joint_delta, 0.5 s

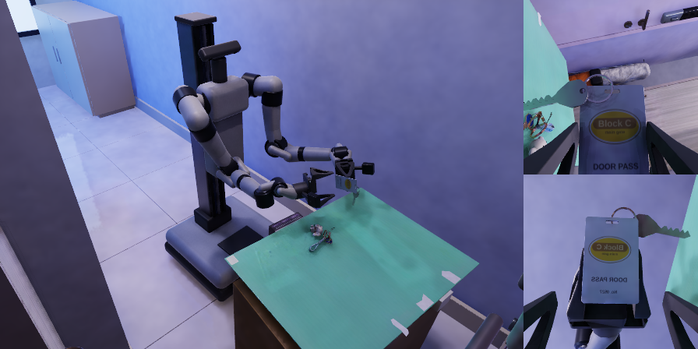R joints 12 -24 5 -113 69 73 3, 562 49 140, 54 84 9, 22 -4 -97, 85. L joints 0 -5 19 -104 91 67 4, 602 93 146, 66 -74 13, -21 -1 98, 53. Torso joints 380. Base. Camera 1149 -868 907, -59 58 -56, 70 71 0

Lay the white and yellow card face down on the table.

R498500480532490464472501 L500500500500500500500493 B500500500
